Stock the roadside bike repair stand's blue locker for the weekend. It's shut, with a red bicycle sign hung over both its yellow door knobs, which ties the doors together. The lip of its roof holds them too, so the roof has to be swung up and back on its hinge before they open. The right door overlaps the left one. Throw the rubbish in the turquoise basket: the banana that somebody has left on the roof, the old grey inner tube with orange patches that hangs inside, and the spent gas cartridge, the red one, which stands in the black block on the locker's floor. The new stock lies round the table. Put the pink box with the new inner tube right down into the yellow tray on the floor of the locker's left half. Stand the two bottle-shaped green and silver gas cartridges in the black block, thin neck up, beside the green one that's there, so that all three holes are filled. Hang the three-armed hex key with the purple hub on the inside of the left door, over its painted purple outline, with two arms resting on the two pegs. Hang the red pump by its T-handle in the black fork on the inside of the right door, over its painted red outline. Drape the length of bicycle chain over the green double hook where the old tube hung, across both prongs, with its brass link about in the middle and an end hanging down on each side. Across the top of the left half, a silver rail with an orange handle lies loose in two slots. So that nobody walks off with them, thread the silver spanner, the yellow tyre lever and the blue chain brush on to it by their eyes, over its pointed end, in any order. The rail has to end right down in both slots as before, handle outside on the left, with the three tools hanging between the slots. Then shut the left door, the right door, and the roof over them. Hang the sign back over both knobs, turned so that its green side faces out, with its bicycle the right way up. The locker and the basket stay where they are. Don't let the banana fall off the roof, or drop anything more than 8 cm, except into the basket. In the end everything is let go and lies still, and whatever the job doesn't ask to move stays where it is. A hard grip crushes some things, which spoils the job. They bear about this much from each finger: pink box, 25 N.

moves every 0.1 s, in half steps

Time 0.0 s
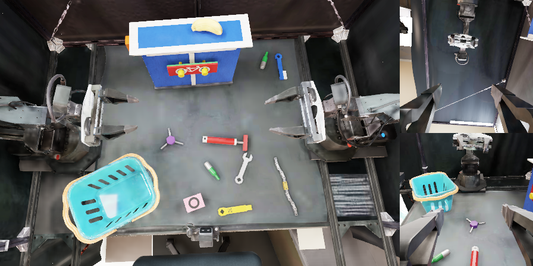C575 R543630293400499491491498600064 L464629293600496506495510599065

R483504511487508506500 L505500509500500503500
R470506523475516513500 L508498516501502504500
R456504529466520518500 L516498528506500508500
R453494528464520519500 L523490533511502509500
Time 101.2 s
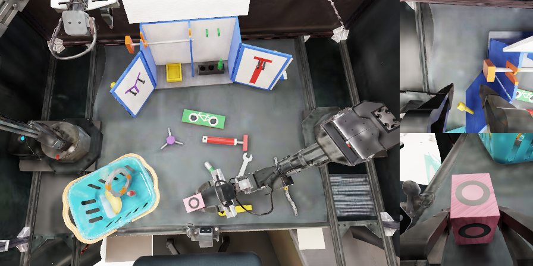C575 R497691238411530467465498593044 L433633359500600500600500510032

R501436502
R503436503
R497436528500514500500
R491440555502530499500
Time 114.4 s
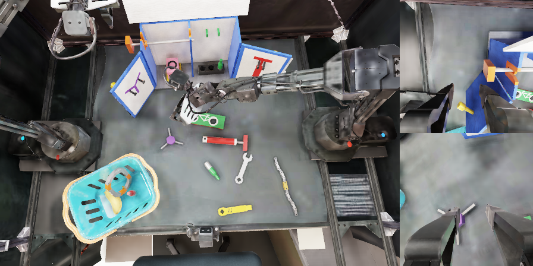C575 R477677310430571493529538588028 L433633359500600500600500510032

R505494462504478461500
R505502456508480460500
R505506449514482460500
R505506446516484460500
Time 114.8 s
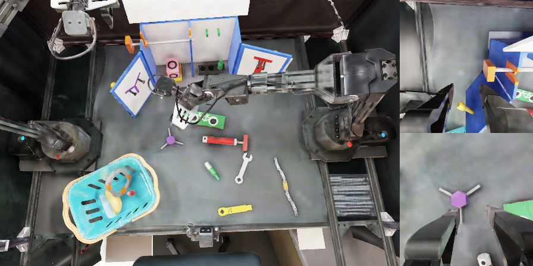C575 R478677303450586490528527592028 L433633359500600500600500510032

R507510442520488462500
R506512445523492465500
R504510458516494476500
R504518468512494483500
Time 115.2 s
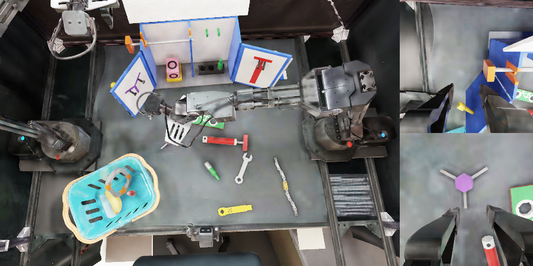C575 R479678296467595499528511596028 L433633359500600500600500510032

R503522479507498486500
R502522480507500489500
R502522475505498491500
R501516476505498493500
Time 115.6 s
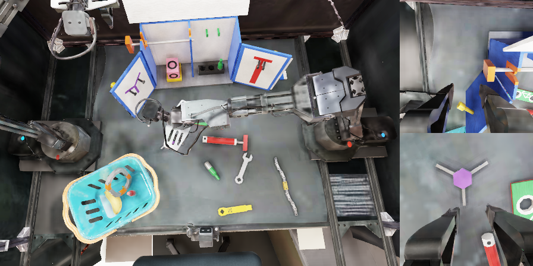C575 R480682294474596504528504596028 L433633359500600500600500510032

R502516477504498492500
R502516480504498492500
R501516479502498493500
R500514482
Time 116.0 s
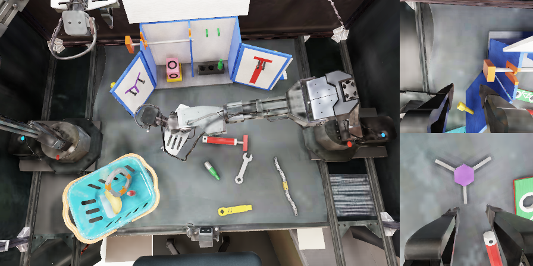C575 R481684293478597506528500596028 L433633359500600500600500510032

R500508484
R498504488
R498502488
R498504488
R500504487
R499504490
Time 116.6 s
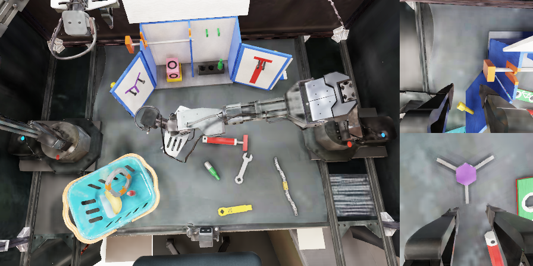C575 R481685292479598506527500596028 L433633359500600500600500510032

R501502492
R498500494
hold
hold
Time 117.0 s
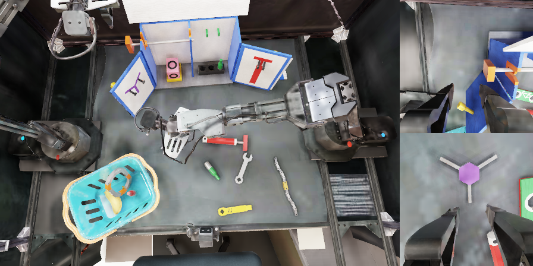C575 R480685291479598506527500596028 L433633359500600500600500510032

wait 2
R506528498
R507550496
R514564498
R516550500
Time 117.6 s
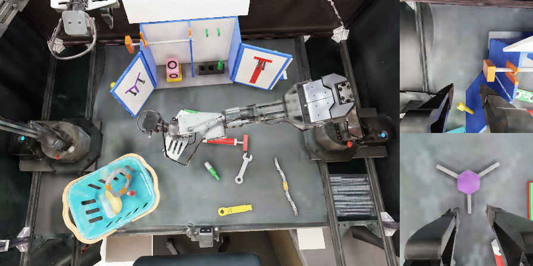C575 R480690290477597505527501596028 L433633359500600500600500510032

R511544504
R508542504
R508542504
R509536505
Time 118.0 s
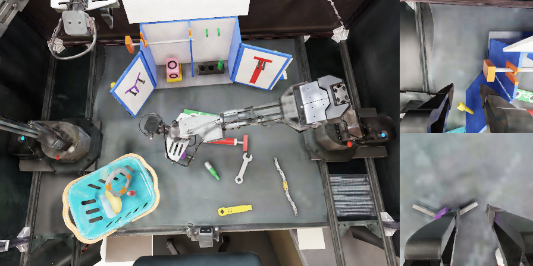C575 R480695290477597505527501596028 L433633359500600500600500510032

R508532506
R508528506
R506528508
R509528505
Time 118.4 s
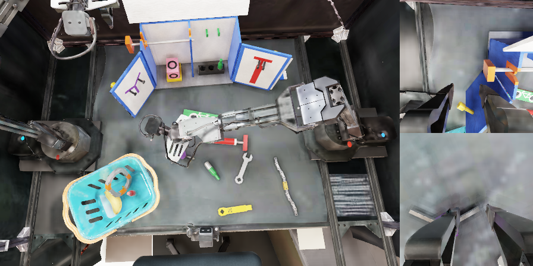C575 R480699290477597505527501596028 L433633359500600500600500510032

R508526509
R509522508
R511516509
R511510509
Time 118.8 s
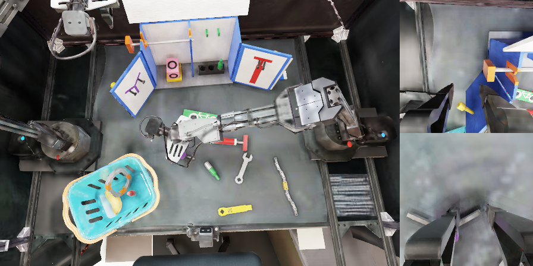C575 R479701290477597505527501596028 L433633359500600500600500510032

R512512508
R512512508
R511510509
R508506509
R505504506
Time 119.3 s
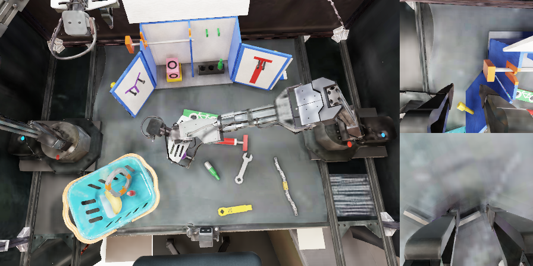C575 R481702290478597505527501596028 L433633359500600500600500510032

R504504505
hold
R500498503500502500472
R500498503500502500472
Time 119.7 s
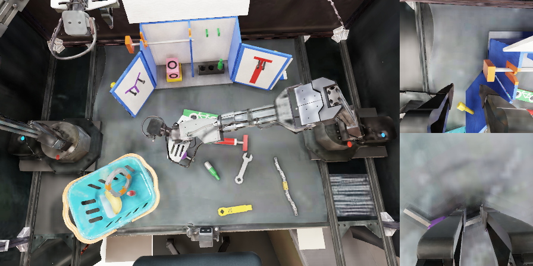C575 R481702290479598506527501596007 L433633359500600500600500510032

R500498503500502500486
hold
hold
hold
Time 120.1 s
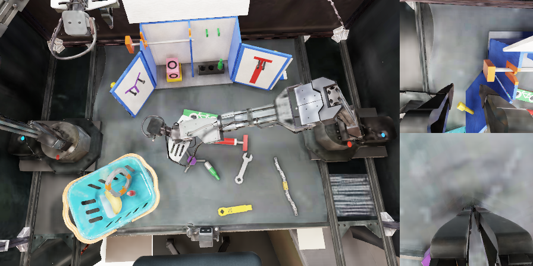C575 R481702291479598506528500596000 L433633359500600500600500510032

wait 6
R499500498500500500526
R498500501500500500526
R499498498500500500518
hold
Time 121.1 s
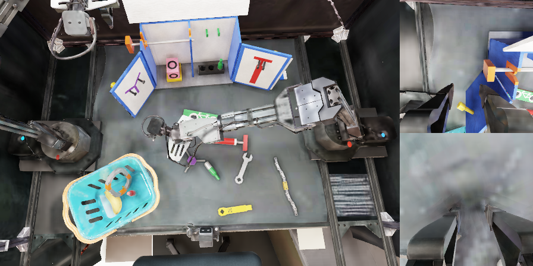C575 R481703291479598506528500596025 L433633359500600500600500510032

R496498498
hold
hold
R499462498
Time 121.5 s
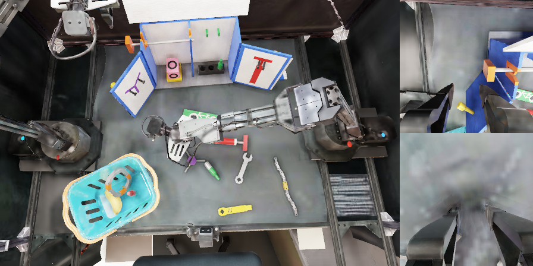C575 R481703291479598506528500596026 L433633359500600500600500510032

R497426500
R494396499
R490378501499498506500
R492410499501498507500
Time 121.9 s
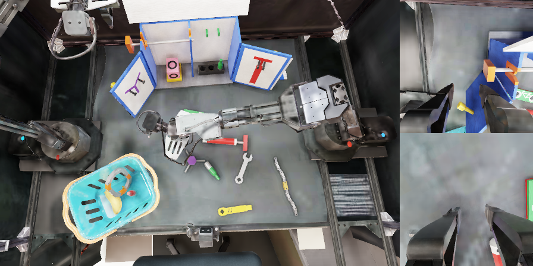C575 R481690291481598507528499596026 L433633359500600500600500510032

R494446499499498506500
R496470498
R496474498
R496476498
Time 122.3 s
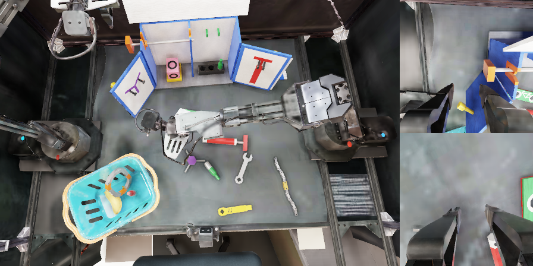C575 R481688291481598507528499596026 L433633359500600500600500510032

R496476498
R496482498
R499488498
R500494500
